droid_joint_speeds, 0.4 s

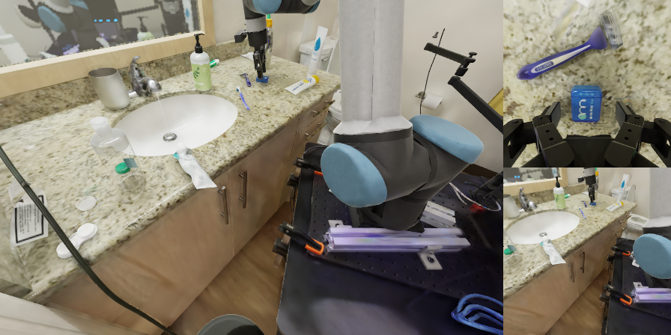R joints -242 -57 84 -111 -100 -59, 387 -539 33, -20 0 -98, -4 -100 0, 66. Camera 302 347 358, 8 -70 -71, -99 -16 4

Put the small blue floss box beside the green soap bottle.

[0.00, 0.00, 0.01, -0.02, 0.00, 0.00, 0.22]
